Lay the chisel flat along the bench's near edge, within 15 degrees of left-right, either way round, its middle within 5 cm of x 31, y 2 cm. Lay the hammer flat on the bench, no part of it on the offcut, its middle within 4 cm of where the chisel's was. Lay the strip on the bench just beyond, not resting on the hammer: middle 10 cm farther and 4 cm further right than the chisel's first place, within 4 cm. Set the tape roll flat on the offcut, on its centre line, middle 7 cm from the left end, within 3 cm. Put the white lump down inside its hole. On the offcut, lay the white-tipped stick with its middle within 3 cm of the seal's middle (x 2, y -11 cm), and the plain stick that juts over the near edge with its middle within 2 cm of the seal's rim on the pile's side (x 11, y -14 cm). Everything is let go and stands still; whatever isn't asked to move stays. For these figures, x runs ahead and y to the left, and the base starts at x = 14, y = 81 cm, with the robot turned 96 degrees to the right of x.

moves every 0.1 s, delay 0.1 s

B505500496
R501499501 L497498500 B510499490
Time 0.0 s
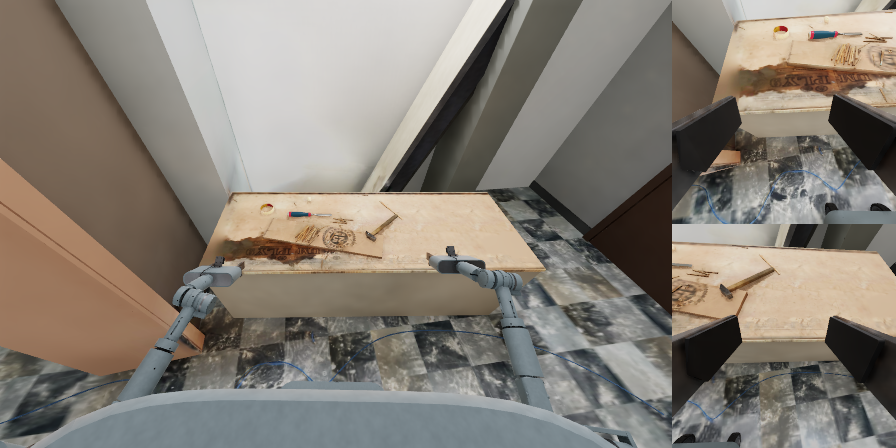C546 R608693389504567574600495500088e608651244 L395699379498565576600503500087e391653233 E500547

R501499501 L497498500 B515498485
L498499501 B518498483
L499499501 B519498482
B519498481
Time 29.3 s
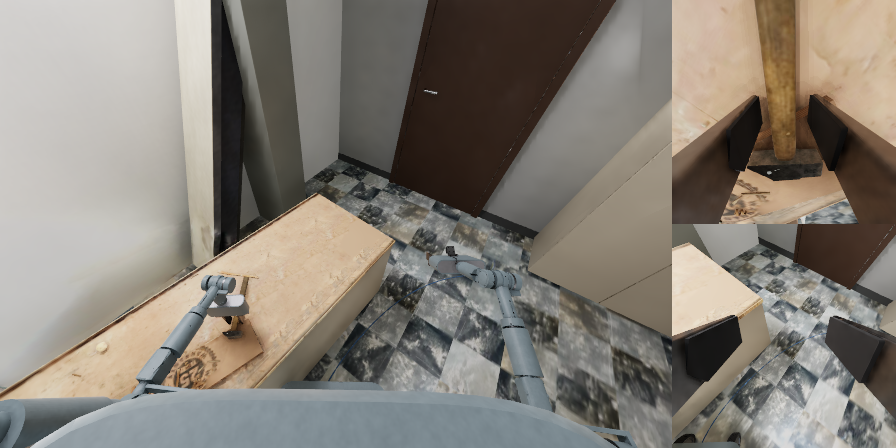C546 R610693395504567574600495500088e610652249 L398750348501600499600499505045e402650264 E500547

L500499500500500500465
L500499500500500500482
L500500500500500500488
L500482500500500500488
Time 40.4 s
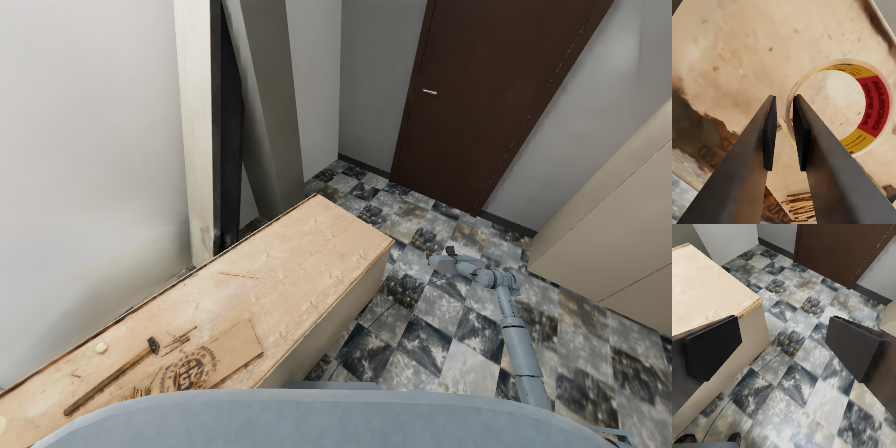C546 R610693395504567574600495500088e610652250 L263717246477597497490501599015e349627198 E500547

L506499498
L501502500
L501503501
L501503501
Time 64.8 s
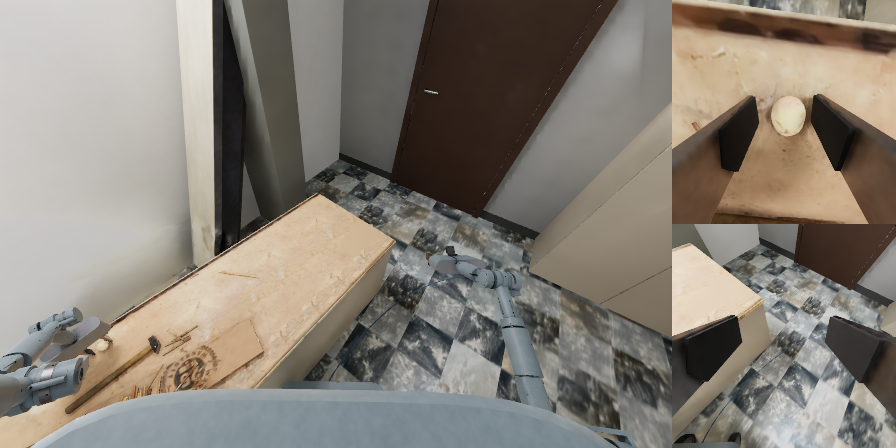C546 R610693395504567574600495500088e610652250 L271752324477596515557501582052e348629267 E500547

hold
L500500500500500500468
L500500500500500500468
L500500500500500500484
hold
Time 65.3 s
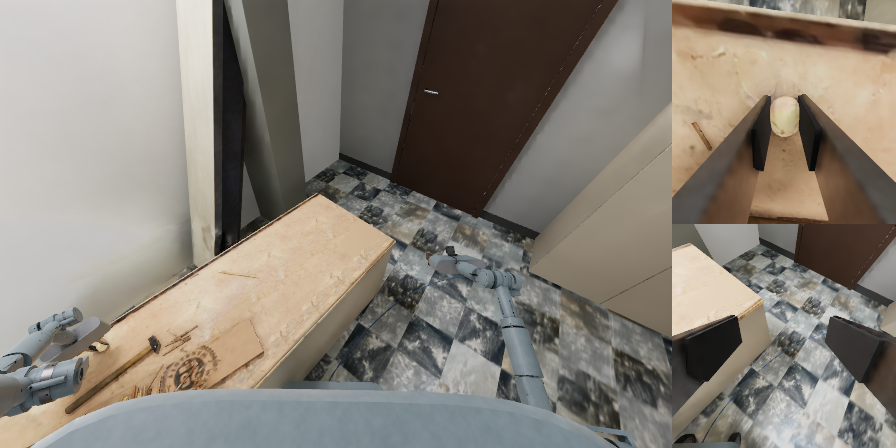C546 R610693395504567574600495500088e610652250 L271752324477596515557501582023e348629267 E500547

hold
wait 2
L500482500
L500463501
L501455491499496499500
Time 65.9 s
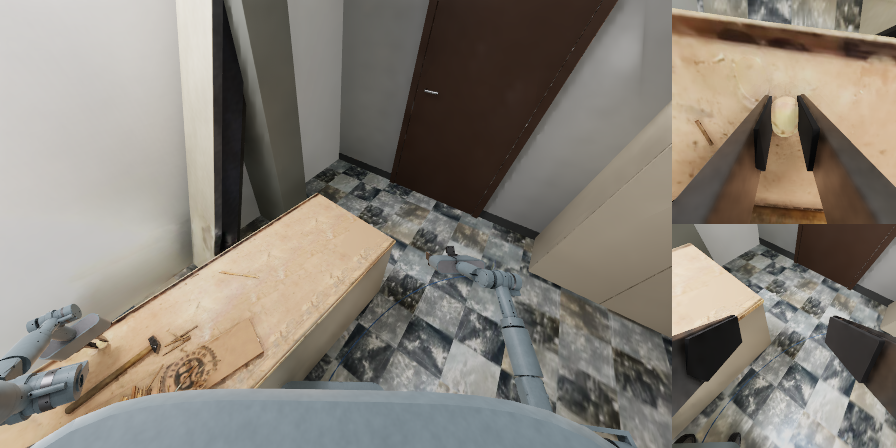C546 R610693395504567574600495500088e610652249 L272746326478596515557500582022e349632263 E500547

L503452482498491497500
L508453476499488496500
L509457468499484496500
L505476479499490498500
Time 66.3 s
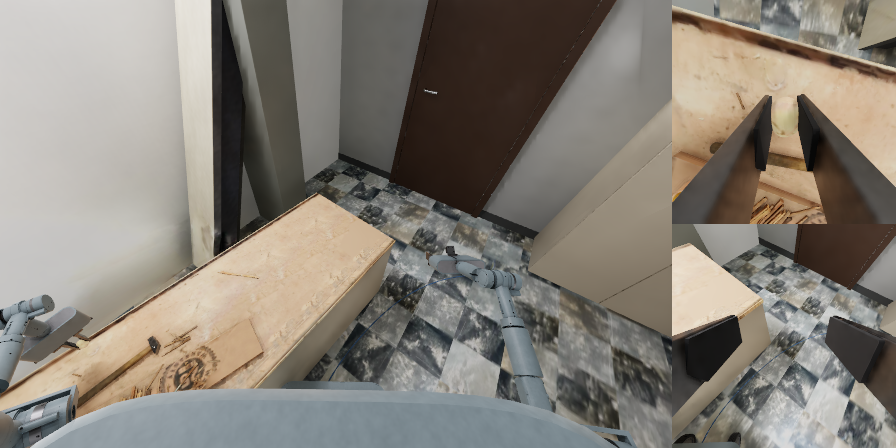C546 R610693395504567574600495500088e610652250 L275726317481598510544499590022e351636250 E500547

L501495496
hold
hold
hold
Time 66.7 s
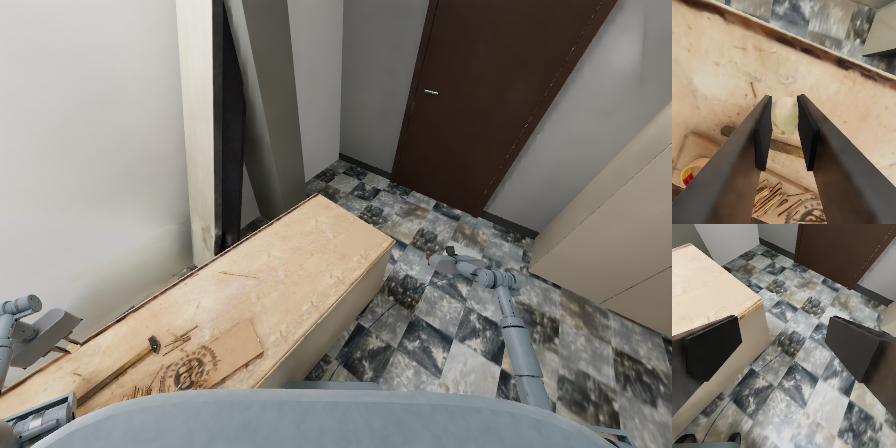C546 R610693395504567574600495500088e610652249 L275721314481598509538499593022e354638245 E500547

L507508489500500499500e506505491
L524524459500497496500e522515468
L540538418500492494500e540523440
L546538383499488495500e554522419
L541523369497487497500e558511415
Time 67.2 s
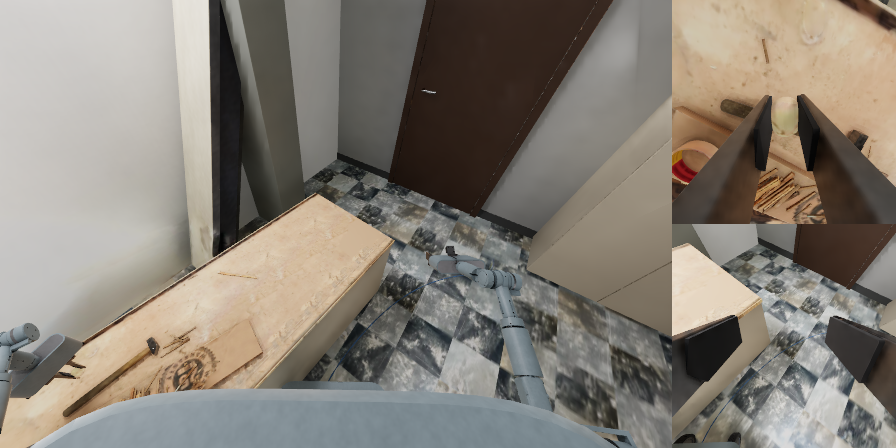C546 R610690392504567574600495500088e610649247 L287729288486599508531497595022e364641227 E500547

L532508379497488499500e551500426
L519501415497492500500e533495450
L508500464498497500500e513497481
L501500494
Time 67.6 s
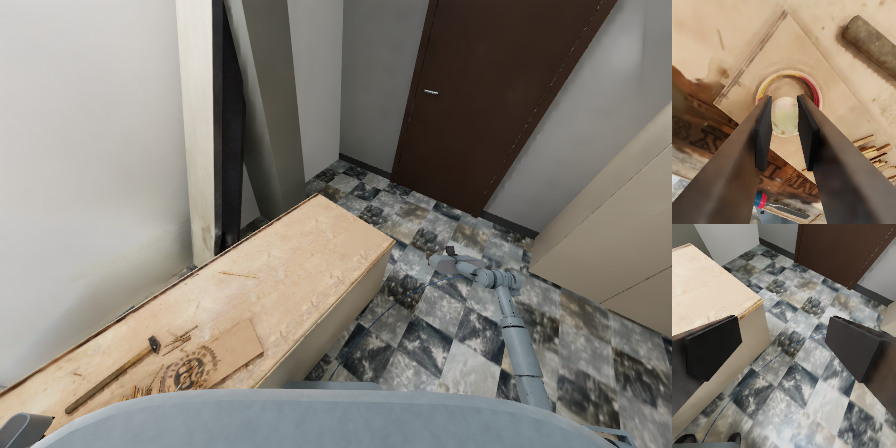C546 R609693395503567574600495500088e610652250 L297736247487599502516500599022e382645203 E500547

hold
hold
hold
hold
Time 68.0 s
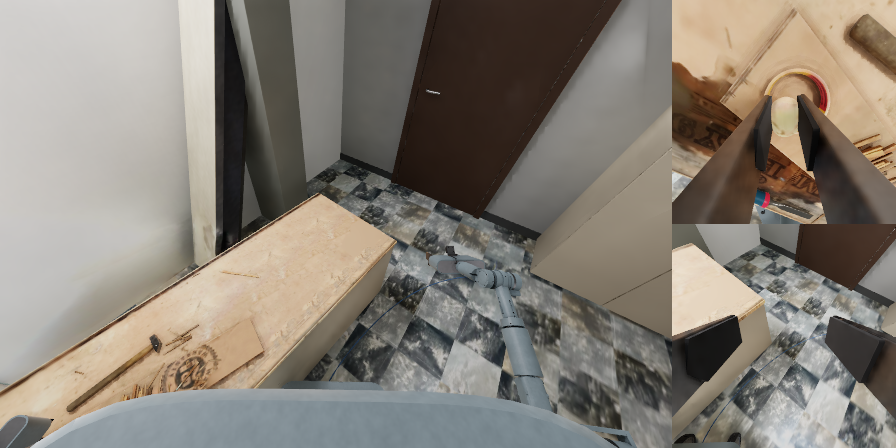C546 R610693395504567574600495500088e610652250 L297736247487599502516501599022e382645203 E500547

hold
L500510505e498501505
L500531512e496504515
L501534512e496505517
L502515506e498502508
L501503502
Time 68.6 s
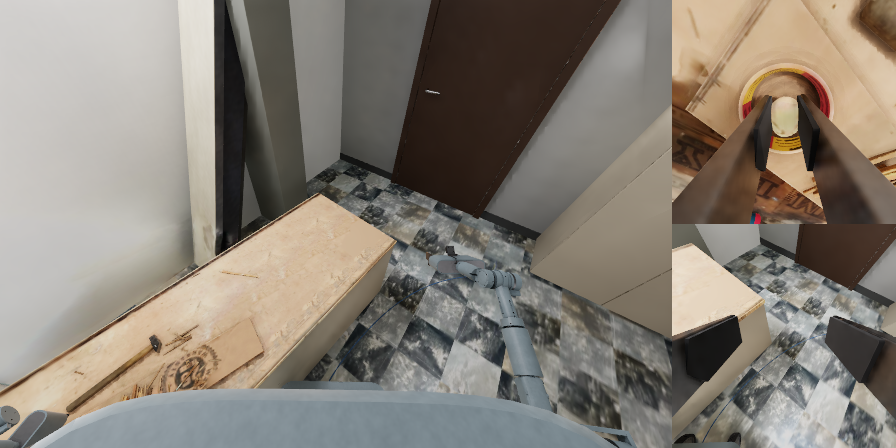C546 R610693395504567574600495500088e610652250 L298746251487599502517500599022e381646207 E500547

hold
hold
hold
L500500500500501500520
L500499500500500500520
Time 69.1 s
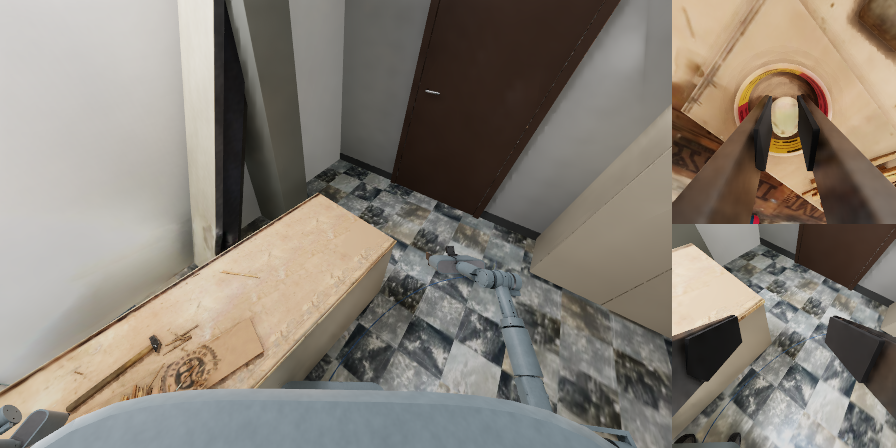C546 R610693395504567574600495500088e610652250 L298746251487599502517500599028e381646207 E500547

L500482500500500500506
L500465501
L508456499
L515450497
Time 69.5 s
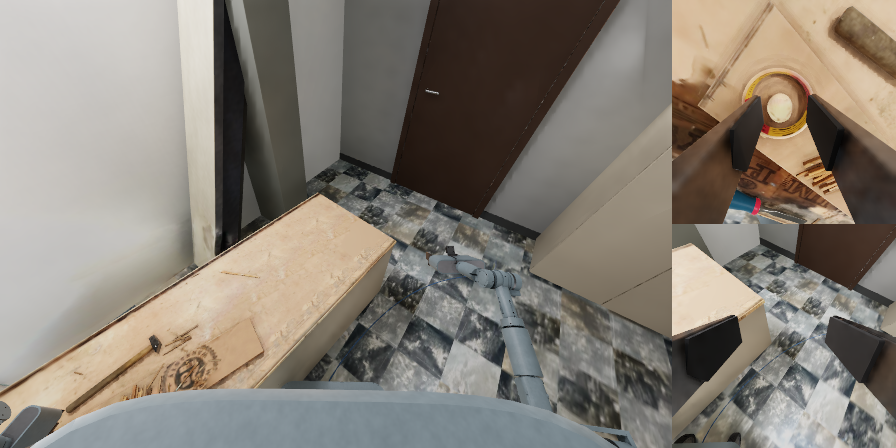C546 R610693395504567574600495500088e610652250 L298736253487599502518500598042e382646205 E500547

L524452498
L532456495
L518475498
L503494500
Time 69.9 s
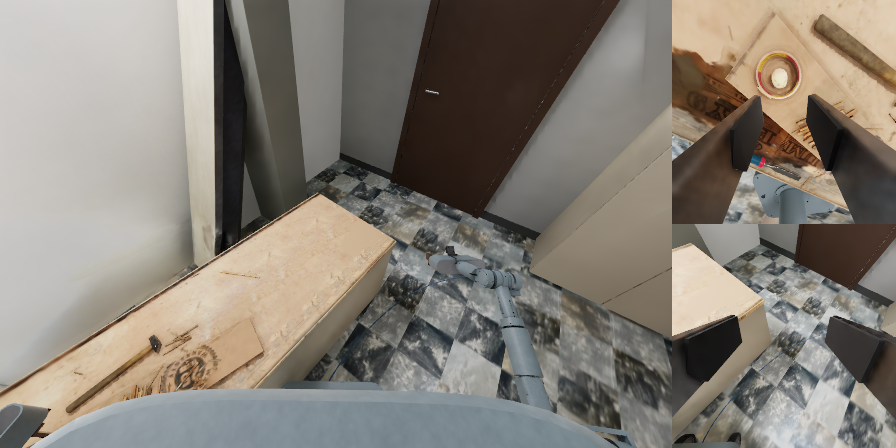C546 R610693395504567574600495500088e610652250 L309717251487599503518500598042e389645199 E500547

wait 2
B504497500
B508494500
B511491499
B514489500
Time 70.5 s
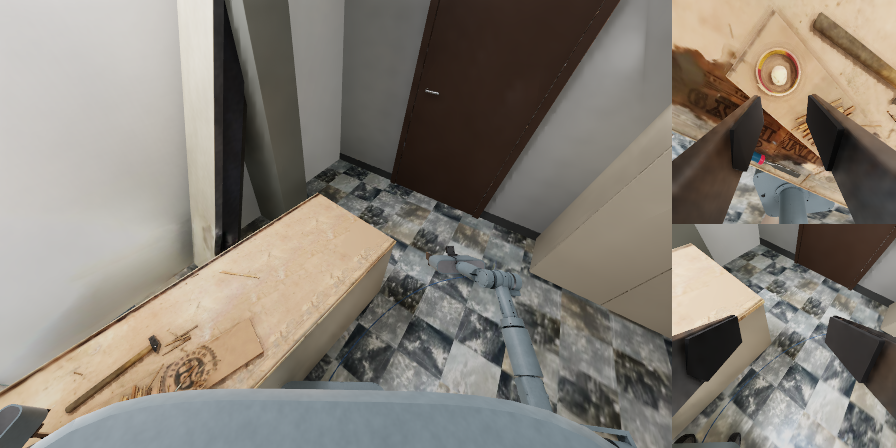C546 R610690392504567574600495500088e610649247 L310714248487599503518500598042e391642196 E500547

B515488500
B515488500
B515488500
B515489499
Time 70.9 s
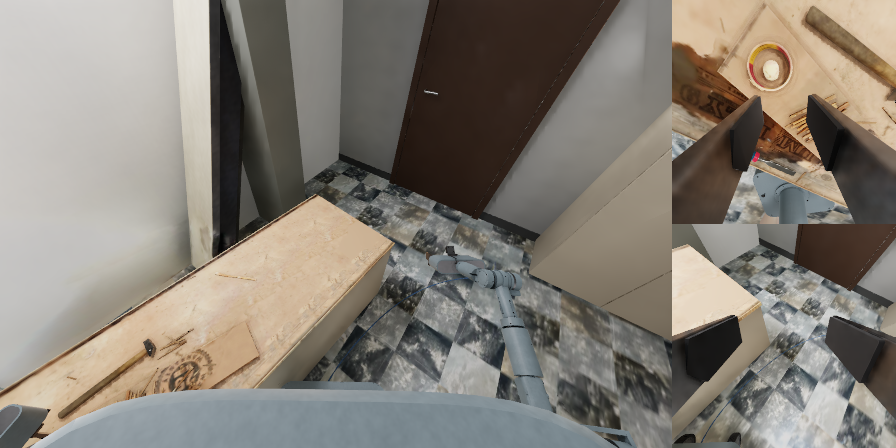C546 R608695392503567574600495500088e608653246 L308718248487599503518500598042e389646195 E500547

B515489499
B515489500
B515489500
B516489500
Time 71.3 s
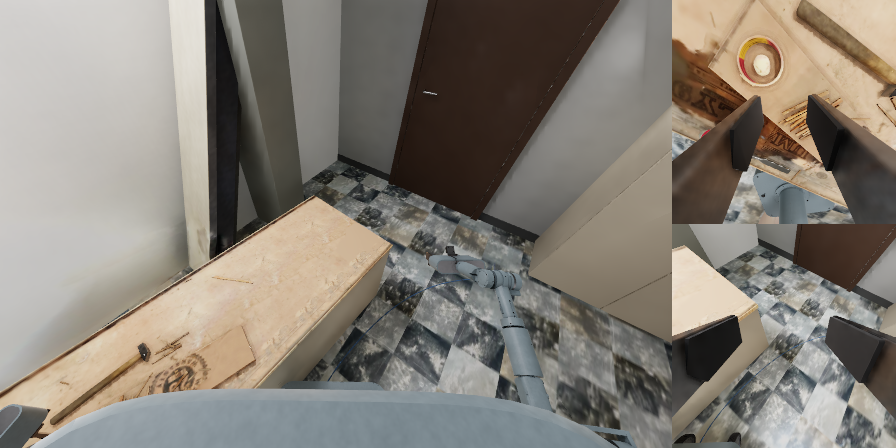C546 R610692394503567574600495500088e611651249 L311715248487599503517500598042e392644196 E500547

B516489500
B516489499
B515488500
B515488500
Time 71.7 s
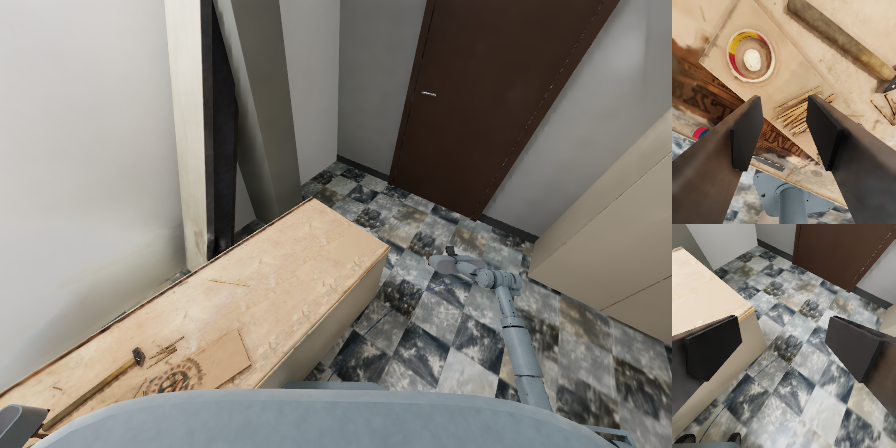C546 R610693391504567574600495499088e609652245 L308717249487599503519500598042e389645195 E500547

B515488499
B515489500
B515489500
B515489500
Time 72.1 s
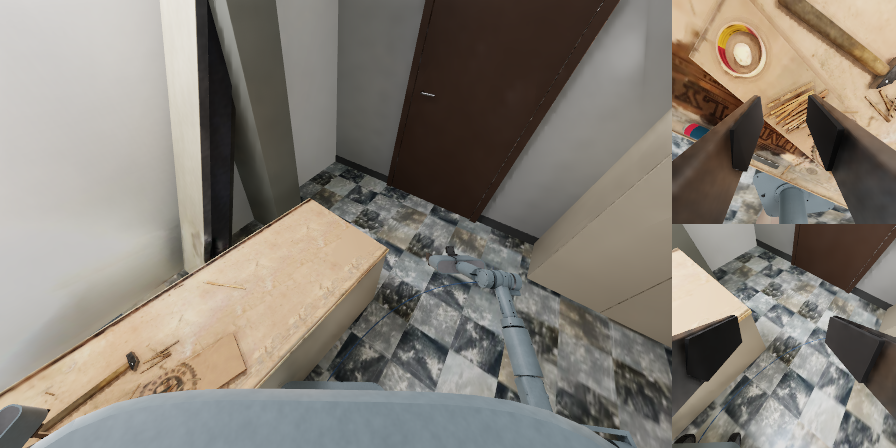C546 R610694392504567574600495499088e610652247 L309717249487599503518500598042e390645196 E500547

B515489499
B515489499
B515489500
B515489500
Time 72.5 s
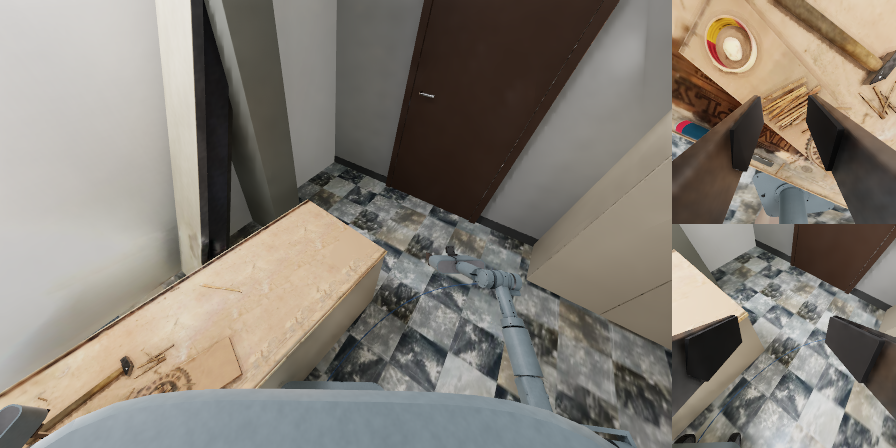C547 R608693390503567574600495500088e608652244 L308717245487599503518500598042e389645193 E500547

B515489500
B515489500
B515488500
B515488500
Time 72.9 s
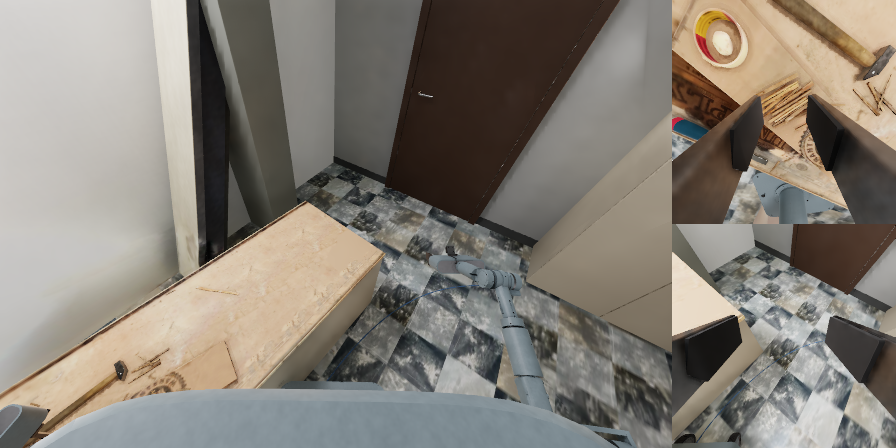C547 R612695390504567574600495499088e612653244 L311718247487599503519500598042e392646194 E500547

B515488499
B515489499
B515489500
B515489500
